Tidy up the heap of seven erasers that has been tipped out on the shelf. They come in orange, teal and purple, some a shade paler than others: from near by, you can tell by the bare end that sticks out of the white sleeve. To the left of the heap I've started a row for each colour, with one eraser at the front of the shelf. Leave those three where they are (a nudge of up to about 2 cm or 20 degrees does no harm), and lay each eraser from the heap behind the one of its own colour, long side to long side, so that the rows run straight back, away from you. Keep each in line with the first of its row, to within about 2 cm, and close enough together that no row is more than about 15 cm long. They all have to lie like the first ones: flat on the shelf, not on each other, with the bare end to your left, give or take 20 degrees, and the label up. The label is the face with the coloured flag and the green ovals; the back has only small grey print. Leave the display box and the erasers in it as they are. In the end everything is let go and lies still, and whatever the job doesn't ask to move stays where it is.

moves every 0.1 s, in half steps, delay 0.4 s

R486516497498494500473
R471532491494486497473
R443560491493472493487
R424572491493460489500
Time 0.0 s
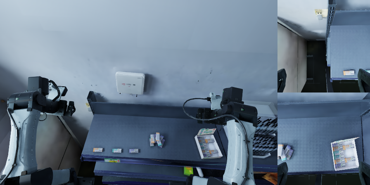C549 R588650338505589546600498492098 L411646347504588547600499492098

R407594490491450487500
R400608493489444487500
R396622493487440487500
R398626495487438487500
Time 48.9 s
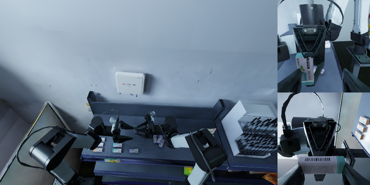C549 R499679336400502495501600504052 L497678332600501490490502400057

R495498488 L515508513496492502500
R495498488 L515506513498492502500
R495498488 L515506513498492502500
R495496488502494500490 L513506513498494502500
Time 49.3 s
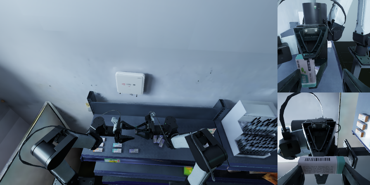C549 R499680336400502496502600498052 L498679332600502492492500400056

R495494488502492500490 L511504511498494500500
R495494488502492500490 L511504511
R495494486504492500490 L511504511
R495494486504492500490 L511504511498494502500
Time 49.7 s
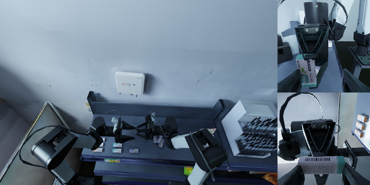C549 R499680336400502498502600497052 L498680333600502493493499400056

R495494486504492500490 L511504511
R495494486504492500490 L511504511
R495492486504492500490 L511502511
R493492485504492500490 L511502509
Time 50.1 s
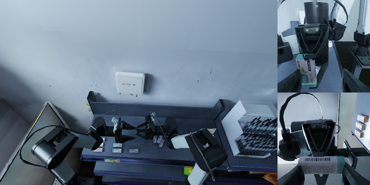C549 R499680336400502498502600497052 L498680333600502493493499400056

R495492486504492502490 L511502511
R495490486506492503490 L511502509
R493492485504492500490 L511502509
R493494485504492500490 L509504509
R493492485504492500490 L509502509
R493492485504492500490 L509502509
R504492500 L505508507
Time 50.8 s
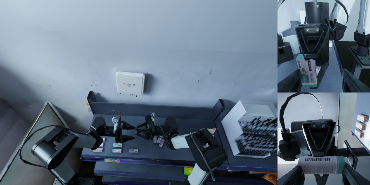C549 R499680336400502498502600497052 L498680333600502493493499400056

R507490513506504503490 L502510502
R507490513506506503490 L500508500
R505490512506504503490
R505492510504504500490
